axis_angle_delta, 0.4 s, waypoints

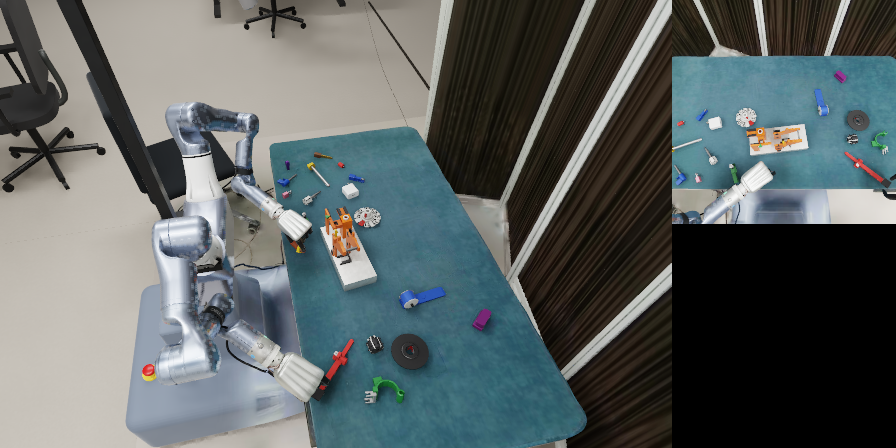R 231 -421 98, 37 43 -82, 75 -66 0, 48, tips -24 92 114, -39 131 134, -34 78 77, -48 82 64, -65 80 58. L 259 52 31, 7 -27 -96, 56 -79 26, 11, tips -6 103 108, 12 111 143, 13 82 71, 32 78 72, 49 80 66. Camera 225 -829 1142, 12 65 -75, 98 -19 -1

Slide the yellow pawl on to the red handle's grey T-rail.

right position: 0.0 0.0 0.0; gripper: 4.6; thumb: 0.0 0.0 0.0; index: 0.0 0.0 0.0
left position: 0.0 0.3 0.2; rotation: 0.50 -0.60 -0.62 17.8; gripper: 0.0; thumb: 0.0 0.0 0.0
